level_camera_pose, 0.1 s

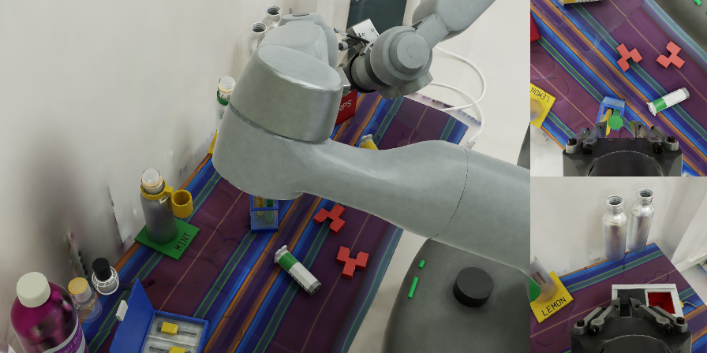R 103 967 990, -39 76 52, 80 0 60, 12. L 21 915 729, -10 99 5, 31 8 -95, 35. Camera 1068, 0 78 62, 100 0 0
R526742497461576552580500560012 L505729432490599505531508405035

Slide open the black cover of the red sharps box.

R526742497461576552580500560024
